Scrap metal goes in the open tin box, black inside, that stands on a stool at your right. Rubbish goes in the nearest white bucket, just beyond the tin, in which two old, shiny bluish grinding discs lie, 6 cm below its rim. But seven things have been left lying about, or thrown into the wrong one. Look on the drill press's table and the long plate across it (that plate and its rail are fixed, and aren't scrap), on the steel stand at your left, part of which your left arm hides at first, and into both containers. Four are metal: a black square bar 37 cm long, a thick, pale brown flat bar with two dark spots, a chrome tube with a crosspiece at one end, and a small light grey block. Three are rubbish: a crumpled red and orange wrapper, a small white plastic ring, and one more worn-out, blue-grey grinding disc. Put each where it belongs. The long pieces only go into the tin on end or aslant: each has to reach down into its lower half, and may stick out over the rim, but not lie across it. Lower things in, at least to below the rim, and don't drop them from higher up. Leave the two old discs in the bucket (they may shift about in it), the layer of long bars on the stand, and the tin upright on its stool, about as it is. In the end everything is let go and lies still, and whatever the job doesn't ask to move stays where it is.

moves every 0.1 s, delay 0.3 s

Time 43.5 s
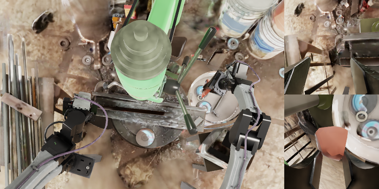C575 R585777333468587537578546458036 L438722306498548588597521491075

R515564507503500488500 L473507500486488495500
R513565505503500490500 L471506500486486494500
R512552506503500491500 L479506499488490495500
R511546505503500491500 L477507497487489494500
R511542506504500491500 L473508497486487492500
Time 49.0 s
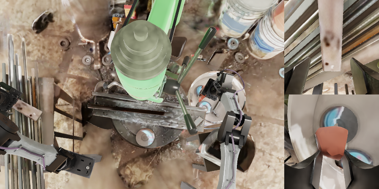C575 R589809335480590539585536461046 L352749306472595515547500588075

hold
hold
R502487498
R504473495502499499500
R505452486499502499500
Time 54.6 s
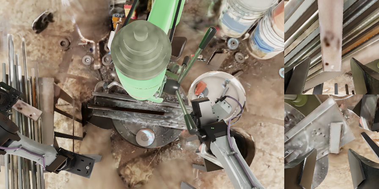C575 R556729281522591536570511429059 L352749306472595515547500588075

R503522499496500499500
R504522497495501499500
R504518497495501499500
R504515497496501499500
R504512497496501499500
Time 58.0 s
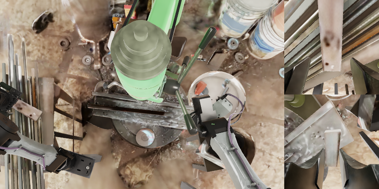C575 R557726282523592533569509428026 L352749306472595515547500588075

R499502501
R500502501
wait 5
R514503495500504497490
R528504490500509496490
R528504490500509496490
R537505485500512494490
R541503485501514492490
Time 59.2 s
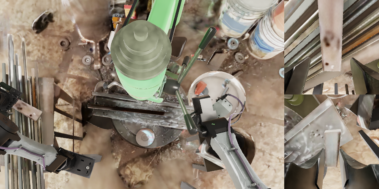C575 R558727281523592531568508427026 L352749306472595515547500588075

R547503483502516491490
R551506483503518490490
R551509483503519490490
R549510484503520490490
R548511484503520490490
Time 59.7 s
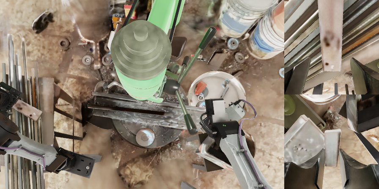C575 R572729277532591525557503418026 L352749306472595515547500588075

R548513484503521490490
R546515484503520490490
R545518483502520490490
R544523482502520490490
R543526481500520490490
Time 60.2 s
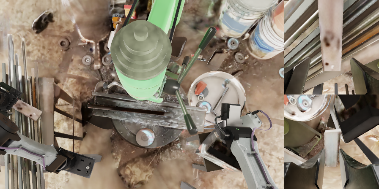C575 R589734273543588518538501407026 L352749306472595515547500588075

R542530479499520490490
R541532479499520490490
R540532478500520490490
R538535478500519490490
R536536478500518490490
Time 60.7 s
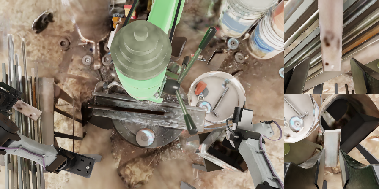C575 R605744269552585508515500401026 L352749306472595515547500588075

R534538479499518490490
R525527483500514491490
R519529484499511492490
R516533483499509493490
R516543480498510494490
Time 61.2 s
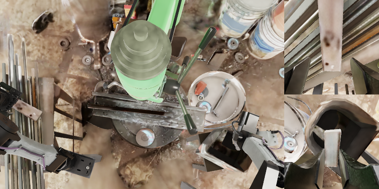C575 R615757265557582498499499400026 L352749306472595515547500588075

R512534478497509495490
R508533481497507495490
R506534485498505495490
R505544483497505495490
R504534482496505496490
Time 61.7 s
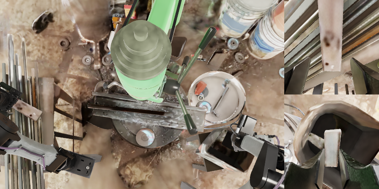C575 R619769263557582495494498400026 L352749306472595515547500588075

R505532484497505495490
R507532489499505494490
R506540488498505495490
R505531487498504495490
R506526488498504495490
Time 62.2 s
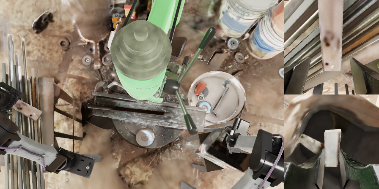C575 R618786260557582492493495400026 L352749306472595515547500588075

R507522491499504495490
R507524490498504495490
R505522485497504495490
R504515483496504496490
R504512483496504496490
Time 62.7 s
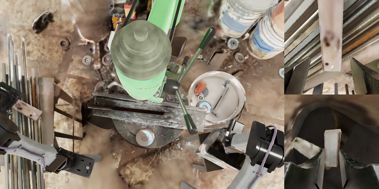C575 R618796261557582492493495400026 L352749306472595515547500588075

R504510484496504496490
R504512483496504496490
R502512480495504496490
R502512479495504496490
R502511479495504496490
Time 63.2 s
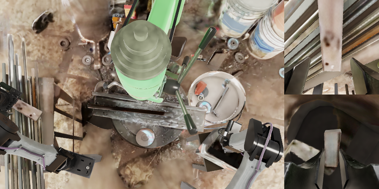C575 R618801261557582493493495400026 L352749306472595515547500588075

R503509481495504496490
R503506482496504496490
R503503482496504496490
R503503481495504496490
R502503480495504496490
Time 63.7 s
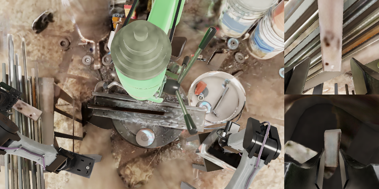C575 R618804260556582492493495400026 L352749306472595515547500588075

R502503480495504496490
R502502482495504497490
R501501486497503498490
R500500489498502499490
R498500492
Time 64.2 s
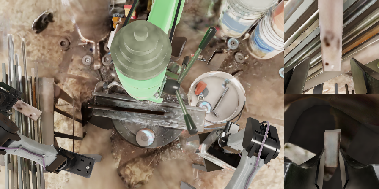C575 R619805258558581490491493401026 L352749306472595515547500588075

R498501495
R498501497
hold
hold
hold
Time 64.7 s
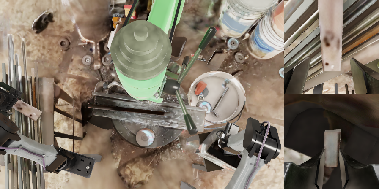C575 R619805256559579487489492401026 L352749306472595515547500588075

hold
hold
R500500501500500500522
R500500501500500500522
R500500501500500500519
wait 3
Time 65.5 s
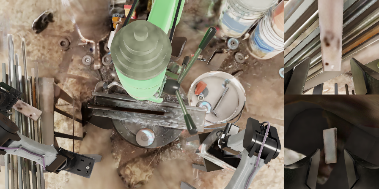C575 R619805256560579487489492401047 L352749306472595515547500588075

hold
R496487495497500502500
R493474488494500504500
R491453483491500505500
R491436483490500506500
R493427488491499505500
R493426487491498505500
R492429494493493504500
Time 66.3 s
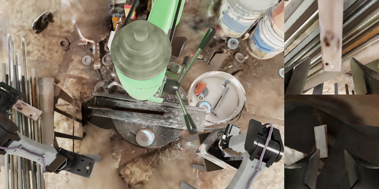C575 R617795251557580482489485402047 L352749306472595515547500588075

R490431499494488503500
R482443500492481504500
R474453499489477505500
R468465495486474506500
R467470493485473506500
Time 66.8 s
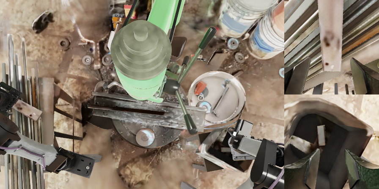C575 R616765255560579487498486401047 L352749306472595515547500588075

R467473492485473506517
R467474493486473506517
R467475493487473506525
R467477493487473506516
R466478493488473507518
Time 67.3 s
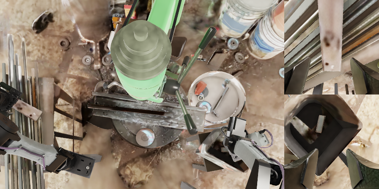C575 R605755254560580496529474408067 L352749306472595515547500588075

R466479493488472507509
R466480493488472507505
R466481493488472506500
R466482493487472506500
R466482494488472506500
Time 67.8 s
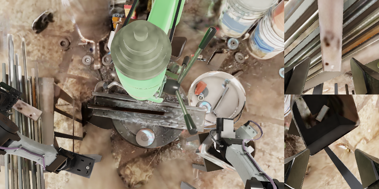C575 R595747254558581506554467423087 L352749306472595515547500588075

R466482496488473506500
R466480499490473506500
R465479502490472506500
R465478505491472506500
R464478506491472505500
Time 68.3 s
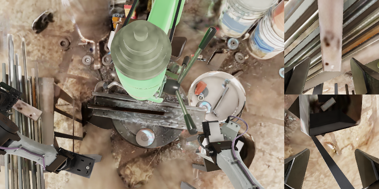C575 R583743251553584513576460449087 L352749306472595515547500588075

R464479505491472505500
R464479504491472505500
R464479504490472505500
R464479504490472505500
R463479504490472505500
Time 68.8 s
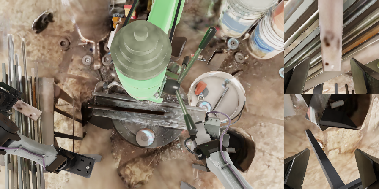C575 R572738252546586521589458481087 L352749306472595515547500588075

R463481502489471505500
R464482500488471504500
R464484500487471503500
R464485499486471503500
R464486498486471503500
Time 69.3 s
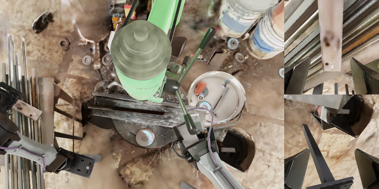C575 R560732255536589527591460513087 L352749306472595515547500588075

R464486498486470503500
R463485498486470503500
R463485498485470503500
R464485498485470503500
R464486497485470503500
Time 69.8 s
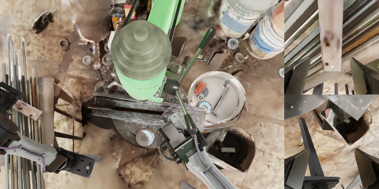C575 R548727256527593527581463546087 L352749306472595515547500588075

R465486497485471504500
R464486497484471504500
R464486497485471504500
R464487497485470504500
R465488495485470504500
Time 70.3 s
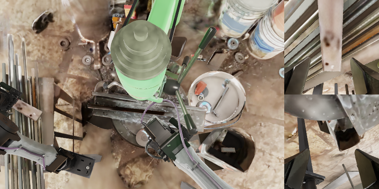C575 R536723259518596522562472573087 L352749306472595515547500588075

R465488496485470504500
R465489496485470505500
R465490495485470505500
R465492495485470505500
R464493495485470506500
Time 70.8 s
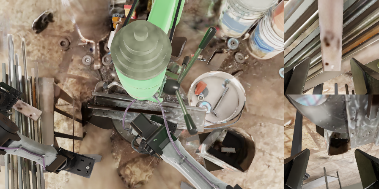C575 R525720262510598516536482591087 L352749306472595515547500588075

R463497497488472507500
R465500497490475508500
R468501497491478508500
R476505494492483506500
R483508492492488505500
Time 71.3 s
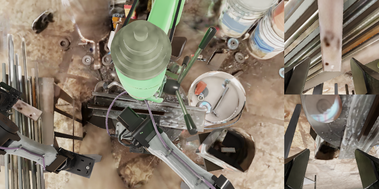C575 R514719266503600508508492599087 L352749306472595515547500588075

R487509490493491504500
R488509491494493504500
R488510491494494504500
R489511490494494503500
R490513490494495503500
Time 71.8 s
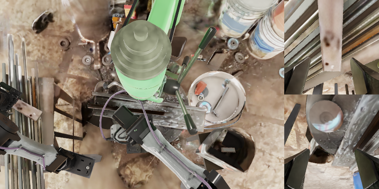C575 R510722267501600504498496600087 L352749306472595515547500588075

R490513489494495503500
R490511490494495503500
R490507490494495504500
R490505490495495504500
R491503490495495504500
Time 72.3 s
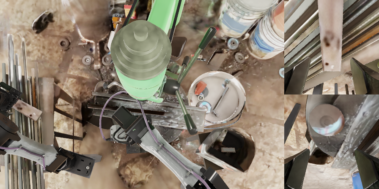C575 R510725267502600503497497600087 L352749306472595515547500588075

R491503490495495504500
R491502490495496504500
R492502491495496503500
R495502494496498502500
R498501496
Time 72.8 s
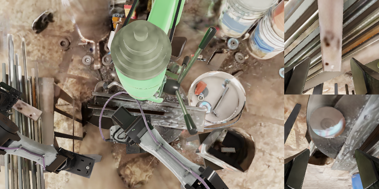C575 R509726266501600502495498600087 L352749306472595515547500588075

hold
hold
hold
hold
hold
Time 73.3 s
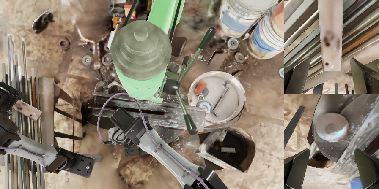C575 R507727264498600498493502600087 L352749306472595515547500588075

hold
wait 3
R500499502
R499499502
R499499502
R499498502
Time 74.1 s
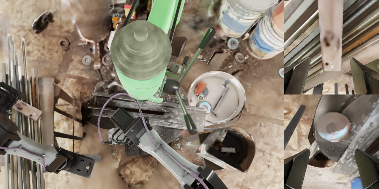C575 R508727264499600497493503600087 L352749306472595515547500588075

R499498502
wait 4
R500501502501491500500 L493510506501500501500
R500502503501483500500 L486520511503500502500
R496507507503481502500 L486529512502500502500
R492511509504482503500 L488535509
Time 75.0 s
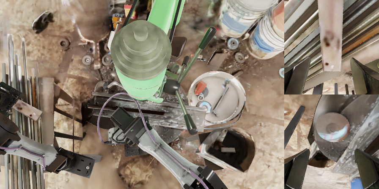C575 R507727264499600498492502600087 L352749306472595516547500588075

R494519506503487503500 L490531506
R497527502502491501500 L491526505501500501500
R499530498501494500500 L493523504
R499529498500496500500 L495523501499500499500
R498525499 L497522499
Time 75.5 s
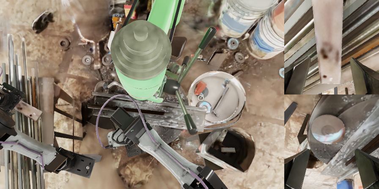C575 R507730267498600499476500597087 L349758309471594517547499588075

R498522499 L499520497498500498500
R499520499 L497515498
R499518499500498500500 L497511499
R500517498 L497510499
R501516497 L498510498
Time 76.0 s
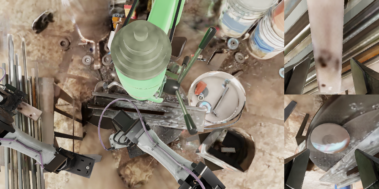C575 R507737266499600498474501597087 L349763309471594516547499588075

R501512497 L498511498
R500509498 L498511498
R499507498 L498509498
R500507498 L498504500
R500507498 L497499502500500500460
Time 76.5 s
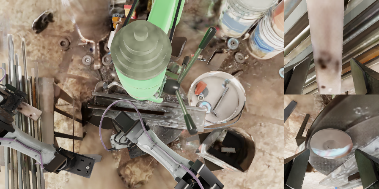C575 R508740266499600498474502597087 L349764308472595516547500588075

R500507498 L497498503501500501460
R500505498 L498498502500500500460
R499503499 L499499501500500500460
R499502499 L499499501500500500460
R499502499 L499499501500500500460
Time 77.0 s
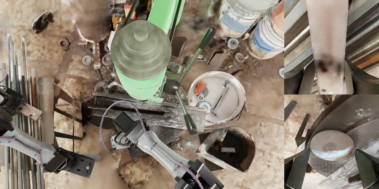C575 R508741265500600498473502596087 L348766308472595515547500588050

R499502499 L499499501
R499502498
R499502498499500501460
R499502498499500501460
R499502498498500501460
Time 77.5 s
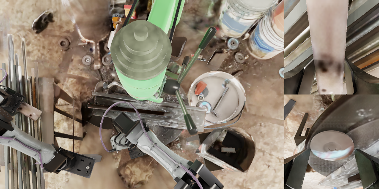C575 R508741265500600499472501596087 L348766308472595515547500588050

R500502498498500501460
R499502498498500501460
R499502498 L499496501
R499502498 L499493500
R499502498 L500485500
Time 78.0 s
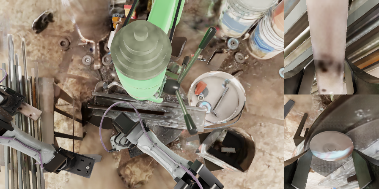C575 R508741266500600500472500596076 L348766308472595515547500588050

R499502498 L500477500
R499498498 L500469500
R499495498 L499461501
R499487498 L498462502
R499481498 L496464503503500503490
R499477498 L493466506504500505490
R499474498 L490467509505500506490
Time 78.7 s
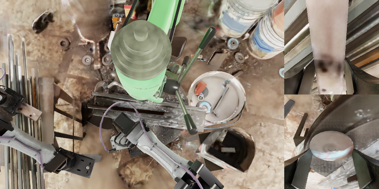C575 R508741266500600500472500596076 L350765306477597511547501588050

R499471500 L489467509506500507490
R498469502 L489467509506500506490
R498468502 L489469509506500506490
R499468502 L490475508505500506490
R500467502 L493484506503500504490
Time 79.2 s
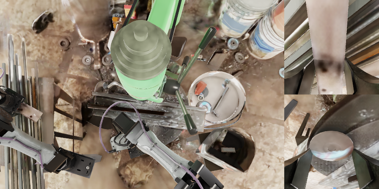C575 R508739264500600497471503596076 L351762306477597511547501588050

R500468503 L496492504502500502490
R499470503502501501490 L498498502
R499471503503501501490
R499472503503501502490
R499474503503501502490
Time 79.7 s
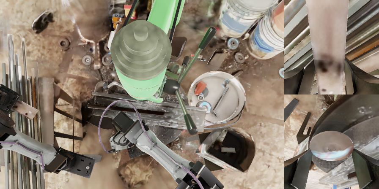C575 R508737264501600495471505596076 L348756308473595515547499588050

R499474503503501502490
R499476503503501502490
R500482503502501501490
R501491501
R502500500
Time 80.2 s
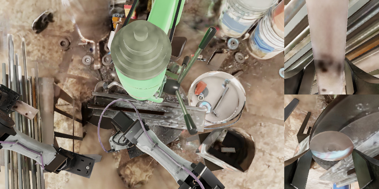C575 R507732265499600497471502596076 L349756308473595515547500588050

R503503500
R502504501
R501504501
R500504501
R500504500
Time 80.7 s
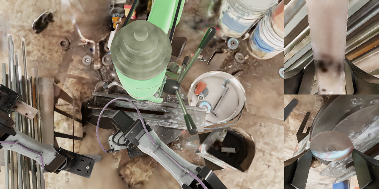C575 R507730265499600497471502596076 L348756308473595515547499588050

R500504500
R500504500
R500504501
R500503500
R502500509507502503490 L510496499499507501490
R503496518514503507490 L522491497499514501490
R507491523519504510490 L535486494498520501490
R507480529523505513490 L546485491497523500490
R503475532523505513490 L545490493497521498490
R506475531523505512490 L547493491497521497490
R510478527522504511490 L548495487496520497490
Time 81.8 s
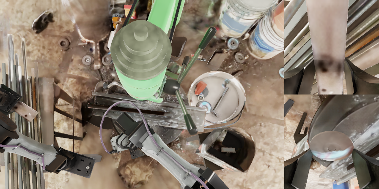C575 R510731266495600506473493596076 L354750307472594519558501581050

R513481522520504509490 L546498484495518497490
R515477524521504510490 L548496484495519497490
R516474527523504511490 L549495485495520497490
R516475525522504510490 L545497485495518497490
R518473527523504510490 L548497483495518497490
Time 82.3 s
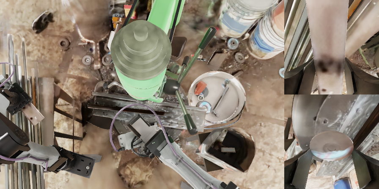C575 R516727271486596525481472594076 L368744306476593526576501566050

R519471528525504511490 L549498481495519497490
R518474526523503510490 L544501481495517497490
R521472529524504510490 L546500481495518497490
R523470533525505511490 L546500481496520498490
R520473529522504510490 L540503482496517498490
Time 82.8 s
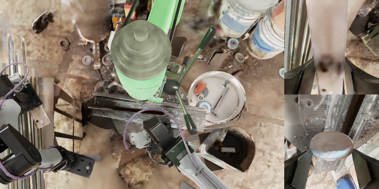C575 R526723275480588543492455589076 L383737304480592533588503547050

R523475530519505509490 L538503482496516498490
R524477532517505508490 L536504482496516498490
R528481531515506508490 L536504483496516498490
R529484533513506508490 L537503483496517498490
R526485535512506508490 L536504484496517499490
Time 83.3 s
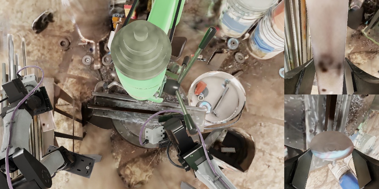C575 R538721282479579558505442581076 L396732301485591539596504528050

R525485538512506508490 L535504483497517499490
R524490540510506507490 L534505483497517499490
R523494543508506507490 L533504484497517499490
R522492547508506507490 L532504485498517500490
R511484541510502506490 L523508488497512499490
